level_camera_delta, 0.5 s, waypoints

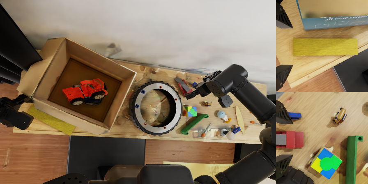R 584 955 80, 6 100 -7, -80 0 -61, 71. L -226 922 -17, 20 98 0, -50 10 -86, 82. Camera 1019, 28 96 7, 96 -28 0

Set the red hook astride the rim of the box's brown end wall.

R501526498500500500499 L500500500500500500499
